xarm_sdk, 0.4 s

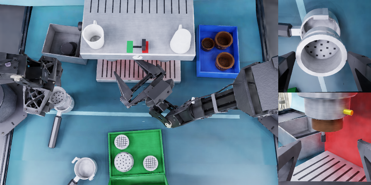R 100 51 110, 71 69 13, 69 -72 0, 65. L 8 254 114, 0 0 -100, 98 -20 0, 60. Camera -173 -2 801, 27 1 -96, 2 -100 -1
right.set_servo_cartesian([99.6, 50.9, 109.7, -2.1, -82.6, -133.9])
right.set_gripper_position(821)
left.set_servo_cartesian([8.3, 254.3, 114.5, -179.9, -0.2, 78.7])
left.set_gripper_position(751)

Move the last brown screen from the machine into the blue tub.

right.set_servo_cartesian([99.4, 51.2, 112.6, -5.4, -82.3, -130.6])
right.set_gripper_position(807)
left.set_servo_cartesian([8.3, 254.3, 114.5, -180.0, -0.2, 78.7])
left.set_gripper_position(621)
